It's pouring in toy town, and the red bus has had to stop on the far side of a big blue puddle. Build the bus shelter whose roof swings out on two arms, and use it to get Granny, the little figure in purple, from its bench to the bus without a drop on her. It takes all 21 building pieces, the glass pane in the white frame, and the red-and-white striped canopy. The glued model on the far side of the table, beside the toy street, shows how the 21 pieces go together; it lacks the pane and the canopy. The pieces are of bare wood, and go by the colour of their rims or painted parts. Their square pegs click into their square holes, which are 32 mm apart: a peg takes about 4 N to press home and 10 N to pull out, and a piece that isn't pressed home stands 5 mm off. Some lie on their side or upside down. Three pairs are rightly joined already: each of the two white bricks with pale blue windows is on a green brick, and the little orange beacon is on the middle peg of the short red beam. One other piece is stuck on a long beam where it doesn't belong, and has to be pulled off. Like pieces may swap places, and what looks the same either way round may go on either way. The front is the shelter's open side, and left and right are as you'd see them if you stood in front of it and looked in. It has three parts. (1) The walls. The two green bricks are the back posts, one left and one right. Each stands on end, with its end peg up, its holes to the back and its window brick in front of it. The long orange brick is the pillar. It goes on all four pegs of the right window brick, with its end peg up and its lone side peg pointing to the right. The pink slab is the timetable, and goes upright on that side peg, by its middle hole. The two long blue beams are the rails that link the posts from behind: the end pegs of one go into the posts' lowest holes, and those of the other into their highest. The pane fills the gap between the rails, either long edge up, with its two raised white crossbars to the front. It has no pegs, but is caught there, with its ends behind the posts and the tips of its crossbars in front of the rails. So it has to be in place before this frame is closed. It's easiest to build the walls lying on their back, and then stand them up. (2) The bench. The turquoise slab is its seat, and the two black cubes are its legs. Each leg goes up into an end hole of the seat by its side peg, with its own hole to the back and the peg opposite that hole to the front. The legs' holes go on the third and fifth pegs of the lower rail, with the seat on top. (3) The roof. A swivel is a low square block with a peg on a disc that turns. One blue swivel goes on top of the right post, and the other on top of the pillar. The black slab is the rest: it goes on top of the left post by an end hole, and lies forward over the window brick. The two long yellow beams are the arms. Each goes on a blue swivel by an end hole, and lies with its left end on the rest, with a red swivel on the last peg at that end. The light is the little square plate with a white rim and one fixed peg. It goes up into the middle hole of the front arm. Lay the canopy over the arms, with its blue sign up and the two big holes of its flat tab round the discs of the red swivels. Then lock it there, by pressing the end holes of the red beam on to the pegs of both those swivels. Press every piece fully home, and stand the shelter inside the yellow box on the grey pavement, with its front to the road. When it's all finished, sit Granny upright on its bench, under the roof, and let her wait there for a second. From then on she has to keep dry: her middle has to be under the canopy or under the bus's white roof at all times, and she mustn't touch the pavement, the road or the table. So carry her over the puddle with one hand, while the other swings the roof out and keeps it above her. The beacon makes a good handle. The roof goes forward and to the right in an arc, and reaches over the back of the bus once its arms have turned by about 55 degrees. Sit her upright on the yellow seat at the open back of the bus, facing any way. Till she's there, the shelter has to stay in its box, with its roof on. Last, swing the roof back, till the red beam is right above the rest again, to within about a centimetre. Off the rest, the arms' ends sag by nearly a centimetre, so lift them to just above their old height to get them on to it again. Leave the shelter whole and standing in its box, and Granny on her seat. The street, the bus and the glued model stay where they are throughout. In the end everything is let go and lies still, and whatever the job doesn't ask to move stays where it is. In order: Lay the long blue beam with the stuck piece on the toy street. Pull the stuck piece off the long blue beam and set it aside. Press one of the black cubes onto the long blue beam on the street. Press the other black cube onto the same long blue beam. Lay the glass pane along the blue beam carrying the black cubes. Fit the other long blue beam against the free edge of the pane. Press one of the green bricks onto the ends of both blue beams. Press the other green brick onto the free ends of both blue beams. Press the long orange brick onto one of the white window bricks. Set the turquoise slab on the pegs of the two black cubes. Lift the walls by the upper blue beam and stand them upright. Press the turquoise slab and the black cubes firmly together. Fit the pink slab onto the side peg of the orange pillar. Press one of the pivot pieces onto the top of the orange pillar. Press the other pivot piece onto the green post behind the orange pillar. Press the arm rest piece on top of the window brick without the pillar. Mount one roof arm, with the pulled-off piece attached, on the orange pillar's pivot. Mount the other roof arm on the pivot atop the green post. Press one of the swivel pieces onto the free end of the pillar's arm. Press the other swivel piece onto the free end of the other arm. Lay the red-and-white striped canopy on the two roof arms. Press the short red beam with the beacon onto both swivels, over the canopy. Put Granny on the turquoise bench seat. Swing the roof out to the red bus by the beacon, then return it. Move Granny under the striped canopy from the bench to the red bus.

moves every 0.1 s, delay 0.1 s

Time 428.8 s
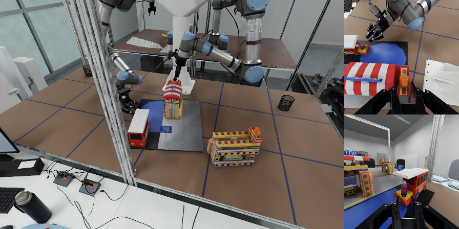C539 R438693485562523425423500436038 L505657546474597502509500600042

L507478499
L504486499
L503492499
L501496499
L501498499
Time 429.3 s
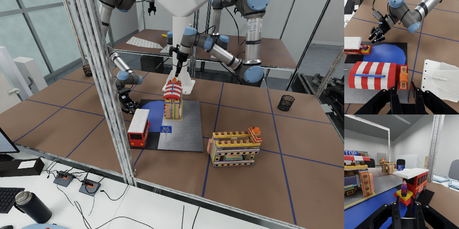C539 R438693485562523425423500436038 L507650545474597502509500600042

hold
hold
hold
hold
hold
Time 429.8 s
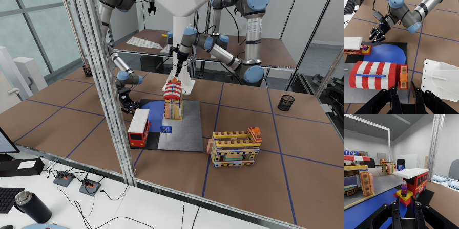C539 R438693485562523425423500436038 L507650545474597502509500600042

hold
hold
hold
hold
hold
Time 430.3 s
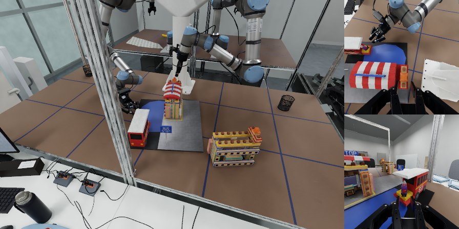C539 R438693485562523425423500436038 L507650545474596502509500600042

hold
hold
hold
hold
hold
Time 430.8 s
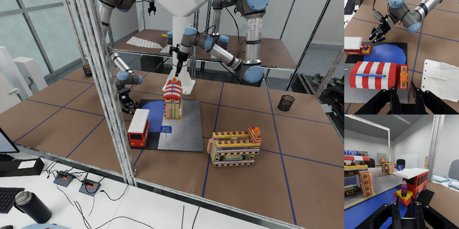C539 R438693485562523425423500436038 L507650545474596502509500600042

done
